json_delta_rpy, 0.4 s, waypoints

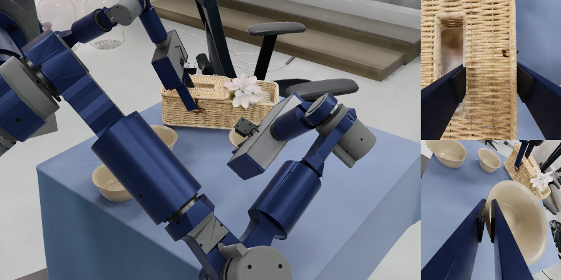R 419 -202 159, 5 73 -68, 87 30 40, 7. L 504 170 86, 37 -15 -92, -55 -83 -9, 50. Camera -56 -904 715, 42 74 -53, 87 -50 0

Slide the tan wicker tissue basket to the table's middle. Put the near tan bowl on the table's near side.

{"right": {"position": {"x": 46.3, "y": -14.2, "z": 8.0}, "rotation": {"roll": -0.2, "pitch": -0.1, "yaw": -6.9}, "grip": 0.00}, "left": {"position": {"x": 23.6, "y": -55.7, "z": 0.5}, "rotation": {"roll": -1.0, "pitch": 0.5, "yaw": 1.3}, "grip": 0.10}}
